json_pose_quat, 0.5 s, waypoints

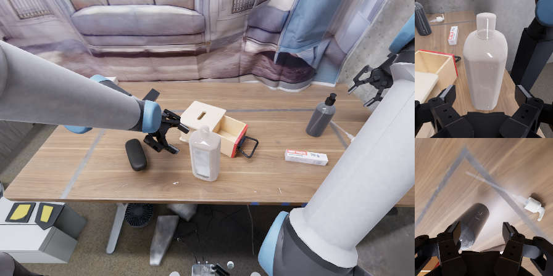R 613 -533 184, 10 35 -93, -70 -64 -31, 60. L 426 110 151, -23 -81 -53, -96 28 0, 84. Camera 5 22 601, 69 1 -72, 0 -100 -1
{"right": {"position": [0.613, -0.533, 0.184], "rotation": [0.181, -0.906, 0.382, 0.023], "gripper": 0.060}, "left": {"position": [0.426, 0.110, 0.151], "rotation": [0.387, 0.528, -0.698, 0.290], "gripper": 0.084}}

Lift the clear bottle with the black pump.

{"right": {"position": [0.623, -0.479, 0.216], "rotation": [0.201, -0.766, 0.564, 0.234]}, "left": {"rotation": [0.387, 0.528, -0.698, 0.289], "gripper": 0.085}}
